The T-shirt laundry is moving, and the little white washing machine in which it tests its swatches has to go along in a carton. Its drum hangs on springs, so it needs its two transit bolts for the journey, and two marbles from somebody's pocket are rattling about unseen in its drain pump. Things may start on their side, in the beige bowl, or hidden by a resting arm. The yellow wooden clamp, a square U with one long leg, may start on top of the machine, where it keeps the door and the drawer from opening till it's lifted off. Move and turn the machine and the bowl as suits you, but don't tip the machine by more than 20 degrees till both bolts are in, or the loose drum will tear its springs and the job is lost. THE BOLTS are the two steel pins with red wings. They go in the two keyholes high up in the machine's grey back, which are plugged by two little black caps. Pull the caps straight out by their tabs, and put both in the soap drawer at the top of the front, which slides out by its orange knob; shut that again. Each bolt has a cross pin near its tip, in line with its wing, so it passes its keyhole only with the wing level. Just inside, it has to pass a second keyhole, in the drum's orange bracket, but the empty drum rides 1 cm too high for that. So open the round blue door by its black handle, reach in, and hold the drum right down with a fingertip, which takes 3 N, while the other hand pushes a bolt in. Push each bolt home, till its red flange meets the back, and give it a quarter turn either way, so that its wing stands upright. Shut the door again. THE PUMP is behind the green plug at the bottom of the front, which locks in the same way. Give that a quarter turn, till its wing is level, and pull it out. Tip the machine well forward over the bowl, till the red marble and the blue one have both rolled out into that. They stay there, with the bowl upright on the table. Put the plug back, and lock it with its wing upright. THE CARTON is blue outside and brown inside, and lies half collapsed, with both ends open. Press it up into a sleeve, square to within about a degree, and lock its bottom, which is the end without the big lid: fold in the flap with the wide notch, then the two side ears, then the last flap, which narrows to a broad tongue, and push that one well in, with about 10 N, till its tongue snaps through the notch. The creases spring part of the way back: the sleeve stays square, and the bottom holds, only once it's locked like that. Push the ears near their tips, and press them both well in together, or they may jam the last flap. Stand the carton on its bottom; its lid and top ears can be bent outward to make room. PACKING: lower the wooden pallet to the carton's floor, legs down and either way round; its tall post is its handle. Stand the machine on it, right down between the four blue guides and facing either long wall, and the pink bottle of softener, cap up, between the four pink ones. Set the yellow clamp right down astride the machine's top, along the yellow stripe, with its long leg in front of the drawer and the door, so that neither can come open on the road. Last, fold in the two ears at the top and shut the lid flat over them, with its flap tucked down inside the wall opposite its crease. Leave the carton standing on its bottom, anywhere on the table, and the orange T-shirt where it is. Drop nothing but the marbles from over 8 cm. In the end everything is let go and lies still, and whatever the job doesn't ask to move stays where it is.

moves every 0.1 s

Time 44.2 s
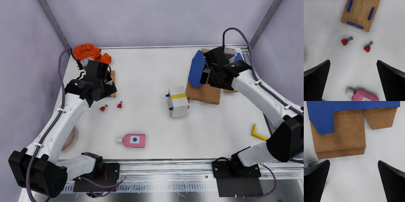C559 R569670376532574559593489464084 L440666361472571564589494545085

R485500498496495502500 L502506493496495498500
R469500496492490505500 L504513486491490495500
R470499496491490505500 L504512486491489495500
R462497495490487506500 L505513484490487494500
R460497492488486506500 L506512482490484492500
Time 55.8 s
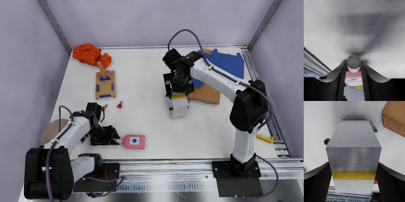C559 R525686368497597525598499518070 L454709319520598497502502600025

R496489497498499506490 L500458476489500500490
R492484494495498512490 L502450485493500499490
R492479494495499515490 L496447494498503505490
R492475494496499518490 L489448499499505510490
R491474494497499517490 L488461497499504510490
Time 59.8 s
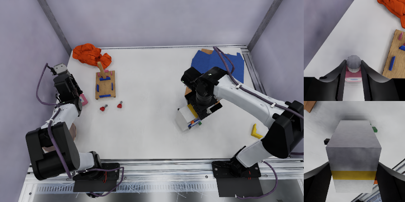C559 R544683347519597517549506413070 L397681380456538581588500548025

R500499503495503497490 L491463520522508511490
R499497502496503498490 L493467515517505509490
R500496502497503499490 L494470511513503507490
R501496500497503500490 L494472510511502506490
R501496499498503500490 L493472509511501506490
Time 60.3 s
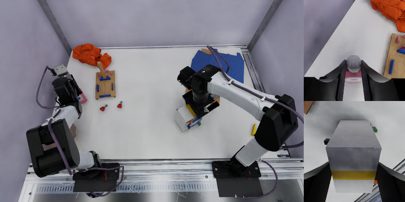C559 R543685348522597513549501413070 L397681381459533585590499544025

R501497499498503501490 L493472509511501506490
R501498499499503501490 L493472509511501506490
R501499498 L493472509511501506490
R501501498 L493472509511500506490
R501503499 L493472509511500506490
R501502498 L494473509511500506490
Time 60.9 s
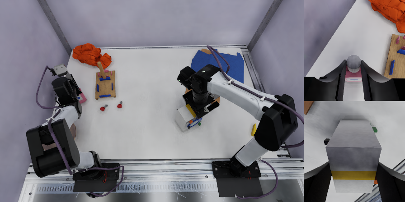C559 R543686348522597513549500413070 L396680382459531585590500543025

R501502498 L495474508510500505490
R502502498 L496478507509500504490
R502502498 L498482506507500503490
R502502498 L499486504506500502490
R501502498 L500491503504500501490
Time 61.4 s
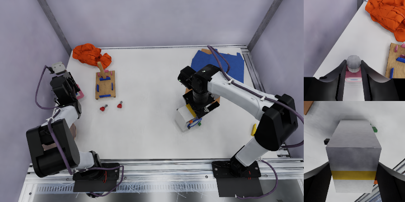C559 R543686348522597512548500412070 L395675383457523587590501544025

R501502498 L500494501
R501502498 L501498500
R500502498
R500502498
R500502498
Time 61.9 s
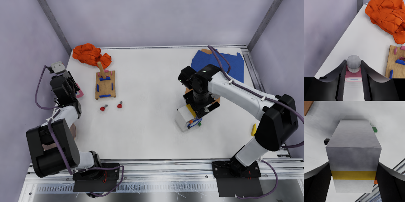C559 R543686348521597512547500412070 L395674384457522588590501544025

R500502498
R500502499
R500502499
hold
R500502499
R500502499499500499514 L499500501503500501490
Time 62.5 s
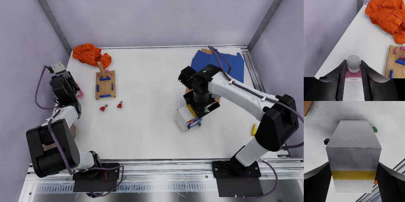C559 R543686348521597512547501412070 L395674384457522588590501544025

R500502499 L498501503506500502490
R500502499499500499509 L499510502505501501490
L499519502502501500490
R500498501499498499504 L499526501498501499490
R500498501500498499505 L499529500496500498490
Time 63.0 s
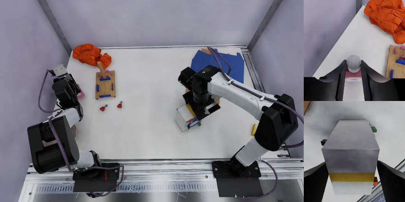C559 R543687348522597510545500411082 L395678384458519589590500543025

R501496501 L499522499496500499490
R501493500 L498515500
R505484495498498498500 L498509500
R509475491496498496500 L498508501
R509476491496498496500 L498509500
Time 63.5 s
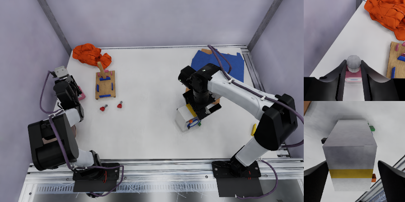C559 R543684348522597510545498411084 L395680383458521588590500543025

R507476493497498497500 L498510500
R506479494497498498500 L498509500
R504479497 L499507500
R503480498499495499500 L499505499
R501485498499491499500 L500505499
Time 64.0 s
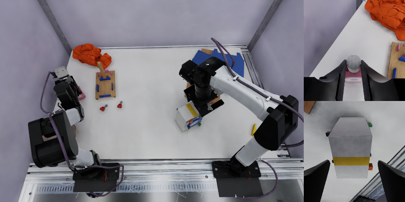C559 R544677347522597510546498411084 L395681384458520588590500543025

R500487499499489499500 L500505498
R500488501500489500500 L500505498
R500489502500484500500 L500505498
R501491502501479500500 L500505498
R500492502501474500500 L500505498
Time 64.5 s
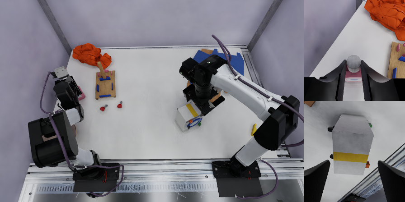C559 R543675347521597511558497419084 L395681384458520589590500543025

R499491504502470500500 L500505498
R499491505503469501500 L500505499
R500491505504468501500 L500505499
R500491504504467501500 L500505499
R501491503504467501500 L500505499
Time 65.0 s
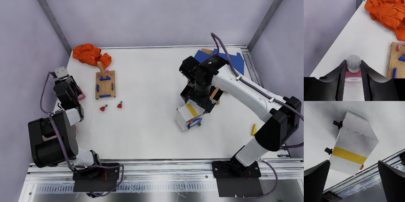C559 R543674348517597517581496442084 L395681384458520589590500543025

R501492502503467501500 L500504499
R501493502503467501500 L500504498
R500494502503467502500 L500504498
R500494502503467502500 L500504499
R499493503504470503500 L500504499
